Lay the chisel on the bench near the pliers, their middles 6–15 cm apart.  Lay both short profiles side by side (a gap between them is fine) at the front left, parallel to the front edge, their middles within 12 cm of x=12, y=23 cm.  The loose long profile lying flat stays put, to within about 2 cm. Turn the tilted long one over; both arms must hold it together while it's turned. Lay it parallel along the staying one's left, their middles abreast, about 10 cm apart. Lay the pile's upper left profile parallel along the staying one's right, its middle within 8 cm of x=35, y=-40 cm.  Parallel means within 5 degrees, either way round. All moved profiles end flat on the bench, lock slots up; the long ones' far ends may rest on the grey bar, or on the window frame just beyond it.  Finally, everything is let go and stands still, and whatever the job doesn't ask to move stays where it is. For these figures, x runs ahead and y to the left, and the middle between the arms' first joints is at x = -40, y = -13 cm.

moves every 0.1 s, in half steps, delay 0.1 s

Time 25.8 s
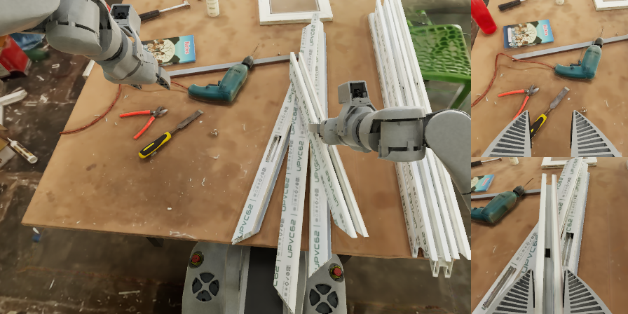C559 R544677380483576563598510514044e590631261 L443646391502588547600501494061e407535284

R445478498506480481490
R449486495504482481490
R445484496506482481490e495478527
R439484494508480481490e497474526
R450474503508484485490
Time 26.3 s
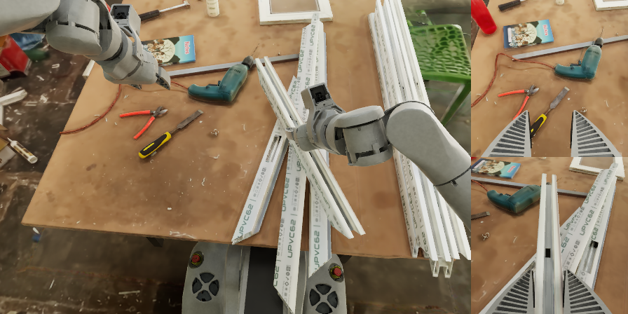C559 R529675377483577562595495532044e588627267 L443646391502588547600501494061e407535284

R450480503510484483490
R439488496510480481490e485480526
R439488494508480485490e491474525
R444476506513482487490
R436482503514480482490
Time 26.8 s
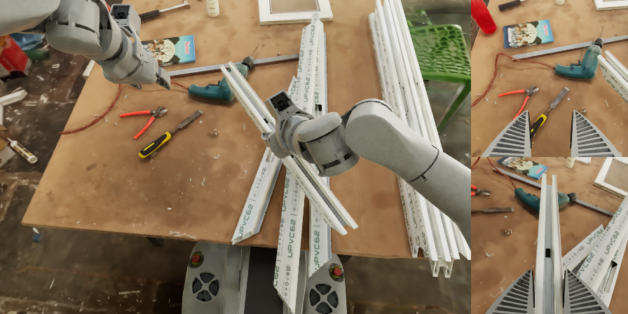C559 R515673374483576563587482545044e585623272 L443646391502588547600501494061e407535284

R433490495510480485490
R436490499511482487490e479478526
R434494499512480485490e479474526
R436482507515482486490
R434486505515482486490
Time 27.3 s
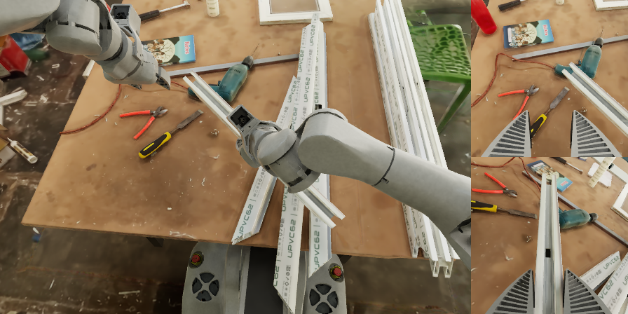C559 R497673372481572567573465558044e578620278 L443646391502588547600501494061e407535284

R430496499515480486490
R432496499513480487490
R432496499515482488490e468484517
R430496501517482488490
R426492504515480490490
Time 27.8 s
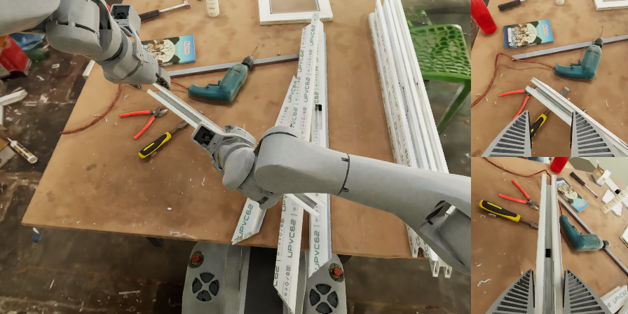C559 R479674370477567571557451565044e570617281 L443646391502588547600501494061e407535284

R426494504515480490490
R426498504517482490490
R424498502517482492490
R452494503512488495490
R454494505512488495490
